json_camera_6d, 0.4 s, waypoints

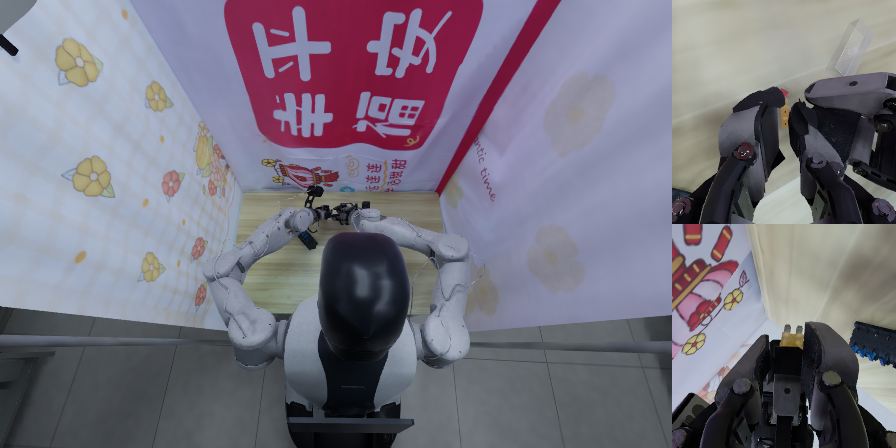R -2 -56 1298, -52 -22 82, 3 96 27, 22. L -29 -55 1299, 53 -17 83, 85 13 -52, 4. Camera 1303, -1 -38 -92
{"right": {"position": [-0.002, -0.056, 1.298], "rotation": [0.851, -0.167, 0.498, 0.029, 0.962, 0.273], "gripper": 0.022}, "left": {"position": [-0.029, -0.055, 1.299], "rotation": [0.018, -0.976, -0.217, 0.846, 0.130, -0.517], "gripper": 0.004}}

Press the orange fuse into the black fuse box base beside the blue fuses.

{"right": {"position": [-0.033, 0.044, 1.285], "rotation": [0.841, -0.278, 0.465, 0.112, 0.929, 0.353], "gripper": 0.022}, "left": {"position": [-0.084, 0.006, 1.291], "rotation": [0.469, -0.883, -0.017, 0.821, 0.444, -0.359], "gripper": 0.000}}
